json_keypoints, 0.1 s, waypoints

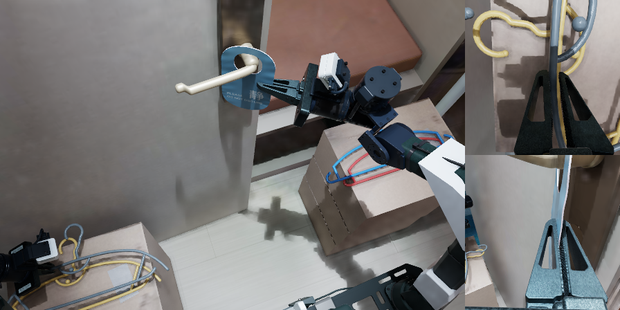R 432 -122 538, 59 80 9, 81 -59 -1, 2. L 377 433 159, -1 -35 -94, -100 -4 3, 7. Camera 78 87 1119, 39 -16 -91, -38 -93 0
{"right": {"points": [360.9, -217.9, 526.6, 422.6, -115.0, 537.6, 440.6, -128.1, 537.4]}, "left": {"points": [378.7, 474.9, 271.7, 363.5, 432.6, 159.6, 390.5, 433.5, 158.8]}}

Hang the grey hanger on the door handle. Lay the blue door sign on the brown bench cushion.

{"right": {"points": [342.8, -204.3, 528.8, 413.0, -107.1, 540.3, 428.2, -120.1, 540.2]}, "left": {"points": [378.7, 475.3, 271.7, 366.9, 433.3, 159.5, 386.9, 434.0, 158.9]}}
